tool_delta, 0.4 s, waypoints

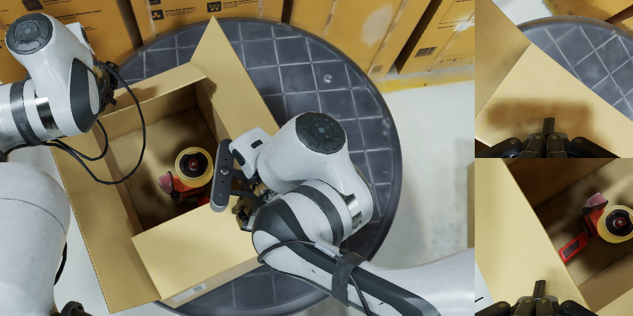R 2 867 241, -31 95 -4, 10 7 99, 0. L -275 858 485, 4 97 25, 47 -24 85, 0. Camera 1164, 0 93 38, 100 0 0

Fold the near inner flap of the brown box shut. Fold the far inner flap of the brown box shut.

R500516551498498496500 L462474551501500483499
